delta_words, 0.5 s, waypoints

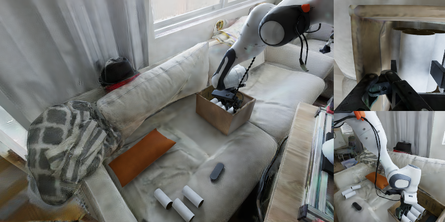R 375 765 757, 19 95 -23, -60 30 74, 53. Camera 1071, -4 70 71, 100 6 0

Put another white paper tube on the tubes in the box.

R left 44 up 97 near 35 ccw 7 tipleft 2 open 1
